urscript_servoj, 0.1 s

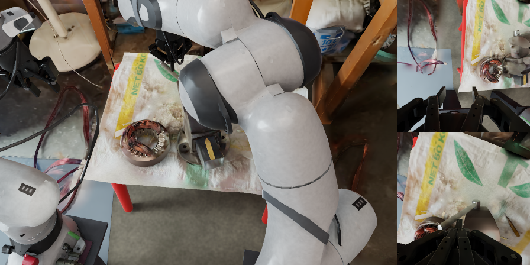R joints 51 31 -19 -90 13 113 2, 530 90 173, -10 -3 -99, 44 -90 -2, 0. L joints -7 -44 30 -158 4 117 2, 311 370 252, 5 -28 -96, 17 -94 29, 57. Camera -225 -139 993, 54 11 -83, 19 -98 0
servoj([0.8962, 0.5423, -0.3310, -1.5760, 0.2228, 1.9763, 0.0334]) # right
rq_move(255) # right
servoj([-0.1285, -0.7657, 0.5172, -2.7650, 0.0696, 2.0387, 0.0342]) # left
rq_move(91) # left

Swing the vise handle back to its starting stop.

servoj([0.9178, 0.5871, -0.3131, -1.5278, 0.2173, 1.9725, 0.0791]) # right
